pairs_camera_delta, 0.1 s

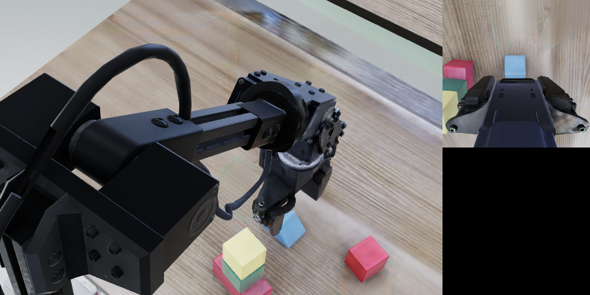R 70 57 628, 1 56 83, 73 -58 38, 50. Camera 603, 0 -57 -82

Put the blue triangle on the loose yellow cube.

position x=-2 y=+4 z=+7 rotation rx=-0.4 ry=-0.6 rz=-0.6 grip=+1
